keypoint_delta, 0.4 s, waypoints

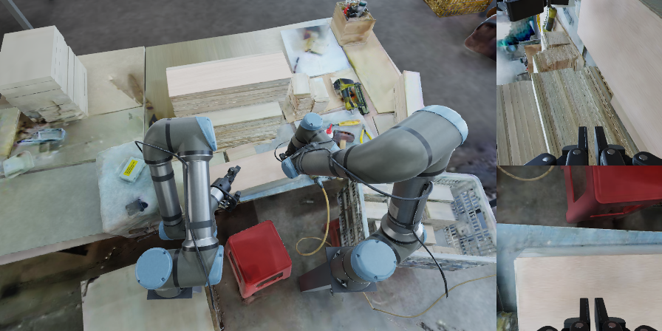R 182 1082 592, -18 98 -6, -93 -19 -32, 8. L -53 1036 537, 46 36 81, -29 92 -25, 9. Camera 1242, 0 88 47, 100 0 0

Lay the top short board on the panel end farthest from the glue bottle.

R481491544497501499488497495 L476461570499555454516556464
